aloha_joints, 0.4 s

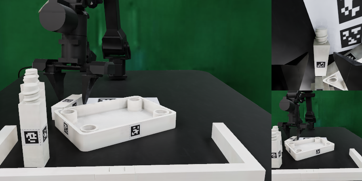R joints -21 104 66 -42 0 -178, 331 -127 29, 16 -5 -99, 39 92 1, 56. Camera 1009 -67 230, -96 13 -26, 13 99 1
[-0.368, 1.810, 1.149, -0.739, -0.004, -3.108, 0.65]

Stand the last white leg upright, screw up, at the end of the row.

[-0.367, 1.831, 1.144, -0.721, -0.002, -3.108, 0.19]
